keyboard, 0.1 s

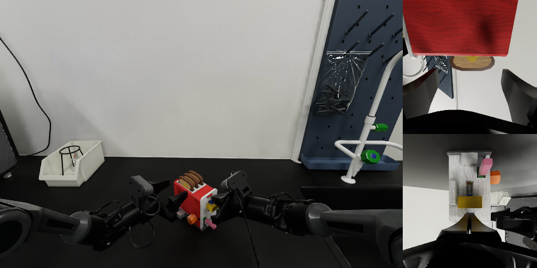R 46 411 460, -67 36 65, -70 -1 -71, 0. L -81 393 486, 70 -6 71, -71 2 70, 80. Camera 531, 0 39 92, 100 0 0

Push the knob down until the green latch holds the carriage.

R> f3
